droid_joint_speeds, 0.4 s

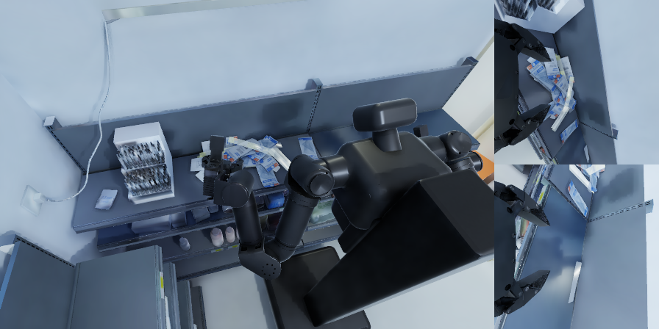R joints 60 -9 -46 -158 -27 42 31, 263 -341 92, 77 20 -61, 26 -97 1, 103. L joints 26 24 75 -153 7 74 -86, 267 445 237, 76 -28 -58, -36 -93 -2, 103. Camera -367 512 1027, 59 -14 -80, -23 -97 0

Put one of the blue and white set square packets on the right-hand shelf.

[0.20, -0.49, -0.11, -0.01, -0.38, -0.20, -0.55, 0.00, 0.00, 0.00, 0.00, 0.00, 0.00, 0.00, 0.00, 0.00]
